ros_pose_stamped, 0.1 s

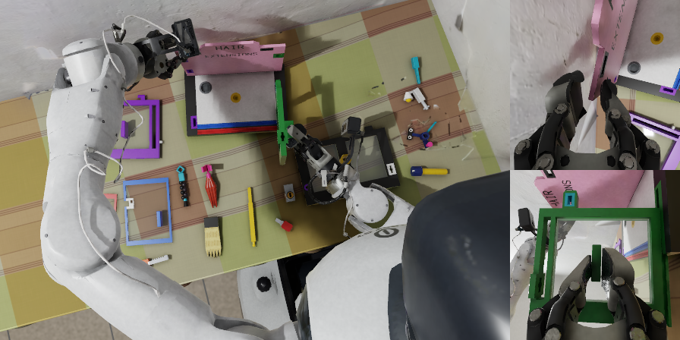R 369 54 104, 87 49 1, 1 0 -100, 11. L 579 252 198, 29 -57 -77, -94 -3 -33, 18. Camera 209 171 1185, 8 -1 -100, -25 -97 -1
right_pose: {position: {x: 0.3695, y: 0.0536, z: 0.1038}, orientation: {x: -0.607, y: 0.354, z: -0.360, w: 0.614}}
right_gripper: {position: 0.0109}
left_pose: {position: {x: 0.5786, y: 0.2518, z: 0.1975}, orientation: {x: 0.641, y: -0.689, z: 0.326, w: 0.095}}
left_gripper: {position: 0.0183}

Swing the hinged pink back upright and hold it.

right_pose: {position: {x: 0.3650, y: 0.0525, z: 0.1010}, orientation: {x: -0.608, y: 0.358, z: -0.362, w: 0.609}}
right_gripper: {position: 0.0000}
left_pose: {position: {x: 0.5786, y: 0.2520, z: 0.1975}, orientation: {x: 0.641, y: -0.689, z: 0.325, w: 0.094}}
left_gripper: {position: 0.0177}
